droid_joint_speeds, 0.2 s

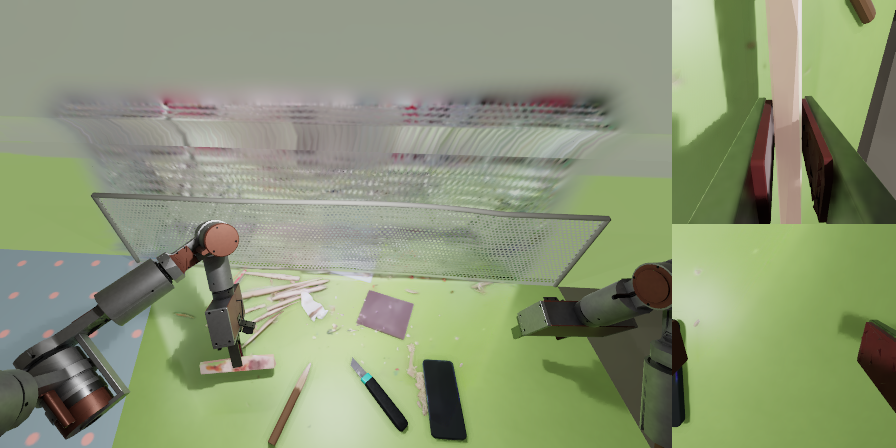R joints 113 -70 -81 -116 23 125 3, 382 -426 164, 25 1 -97, -1 -100 -1, 84. L joints -120 -83 137 -79 -58 113 27, 364 234 69, -56 -14 -81, -80 -14 58, 12. Torso joints 84. Base. Camera 61 -1 814, 71 1 -71, 1 -100 -1

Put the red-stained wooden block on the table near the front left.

[0.00, 0.00, 0.00, 0.00, 0.00, 0.00, 0.00, 0.00, -0.03, 0.02, 0.03, 0.18, -0.13, 0.10, 0.39, 1.00, 0.000, 0.000, 0.000, 0.00]
